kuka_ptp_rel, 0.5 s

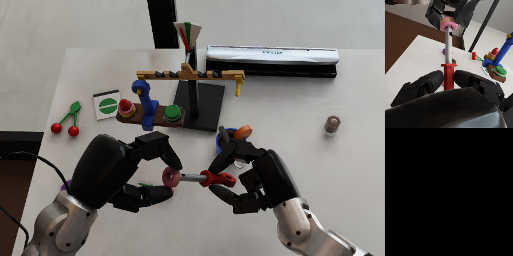R joints -12 -46 44 -12 19 0 -28, 260 -40 97, 9 96 -26, 95 0 32, 14, tips -12 67 124, -12 90 121, -48 37 56. L joints 0 25 -13 -30 29 -6 -7, 237 21 160, -5 -87 -50, 67 -40 63, 26, tips 22 69 122, 26 103 127, 51 42 48. Camera -3 -26 708, 50 2 -87, -2 -100 -4

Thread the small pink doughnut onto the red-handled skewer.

R: GRIP(0.0)
L: PTP_REL {A1 -0.90, A2 -1.32, A3 -1.96, A4 2.18, A5 1.98, A6 -0.30, A7 1.46}
L: GRIP(20.0)
